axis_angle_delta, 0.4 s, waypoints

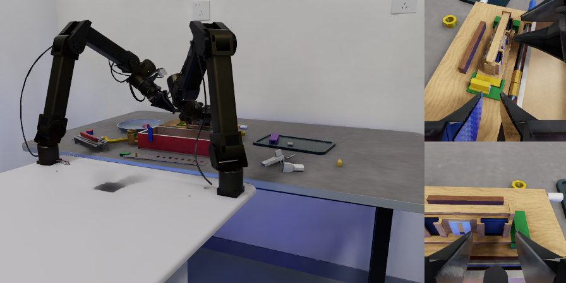R 390 -45 96, 87 -3 -50, -2 -100 3, 44. L 407 99 122, 19 -73 -65, -96 -28 2, 17. Camera -817 -631 371, 88 40 -26, 41 -91 -1

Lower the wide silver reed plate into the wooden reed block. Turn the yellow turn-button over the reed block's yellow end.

right position: -3.0 -0.7 2.4; rotation: -0.83 0.25 0.50 11.2; gripper: 4.3
left position: 0.1 -0.2 0.2; rotation: 0.44 0.51 0.74 7.5; gripper: 1.5
